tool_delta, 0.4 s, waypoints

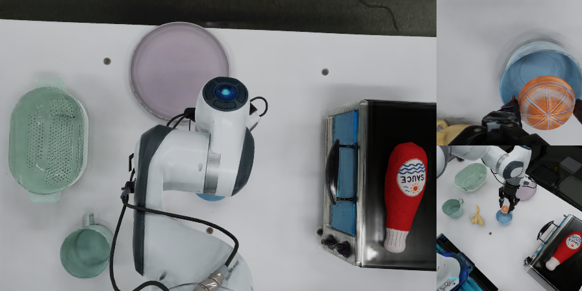R 22 951 -23, -1 95 -31, 100 0 -2, 54. Camera 1063, 4 100 5, 100 -4 0

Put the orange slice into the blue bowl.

R505502517500500500460
